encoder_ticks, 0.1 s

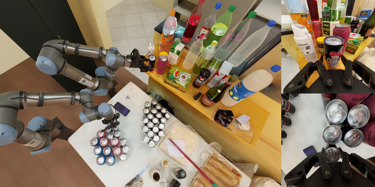R joints -29 -101 -110 -59 90 80, 367 75 109, -1 0 -100, -35 -94 1, 54. L joints -48 -55 -139 -9 101 -6, 363 530 408, 54 75 -38, 81 -58 0, 68. Camera 710 6 1180, -28 34 -90, 75 66 1
1714,896,793,1382,3074,2960,54,1505,1420,471,1945,3200,1984,68

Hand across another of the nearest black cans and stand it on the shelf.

1714,929,832,1311,3074,2961,13,1406,1452,465,1914,3301,1943,88
